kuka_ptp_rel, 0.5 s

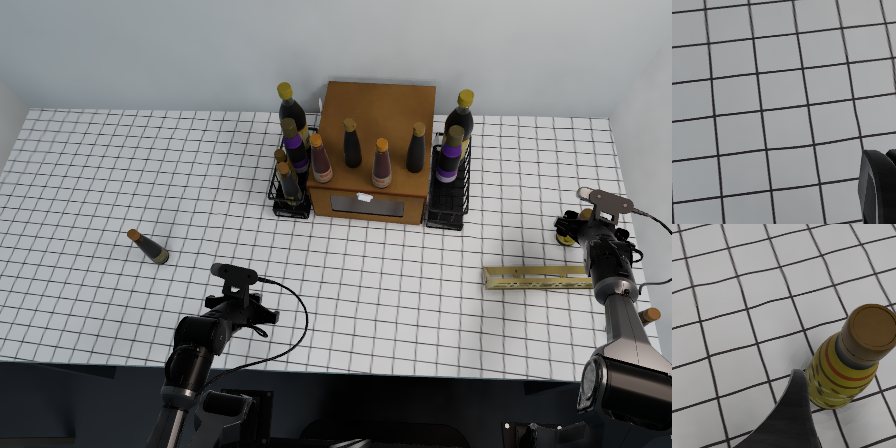R joints -11 96 -63 -12 18 21, 438 -407 153, 64 -24 -73, -36 -93 -1, 70. L joints -7 50 -37 -5 50 7, 214 273 179, 52 -8 -85, -15 -99 0, 0. Camera -6 2 1029, 42 13 -90, 11 -99 -10

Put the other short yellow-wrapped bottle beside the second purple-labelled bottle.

R: PTP_REL {A1 -0.15, A2 4.21, A3 -1.94, A4 -1.62, A5 -2.28, A6 1.64}
R: GRIP(70.3)
